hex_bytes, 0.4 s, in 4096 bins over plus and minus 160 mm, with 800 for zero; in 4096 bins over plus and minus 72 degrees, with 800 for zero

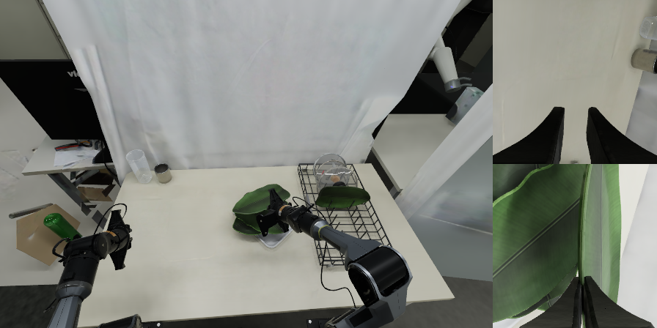R 114 745 489, -27 72 64, -35 -69 64, 2. L -359 676 334, -12 81 57, -16 -58 80, 19. Camera 913, 2 72 70, 100 -3 0

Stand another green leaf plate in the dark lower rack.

7FE7F480A800800800FFF800800800800800800CF8
